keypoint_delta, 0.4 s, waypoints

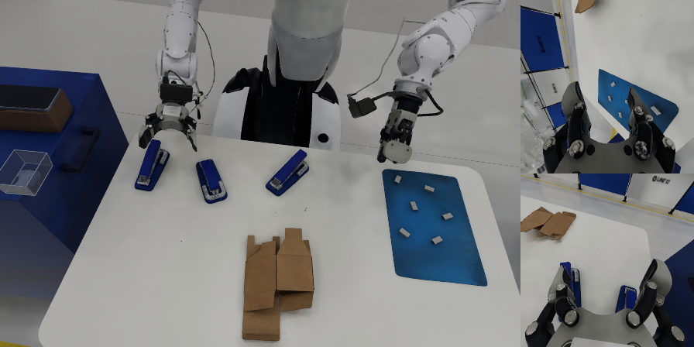R -197 588 495, 2 23 -97, -98 -17 -6, 116. L 308 588 474, -29 63 -72, -1 75 66, 68. Camera 729, 2 81 59, 100 -3 0

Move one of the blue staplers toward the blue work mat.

L447489495539519524459544540
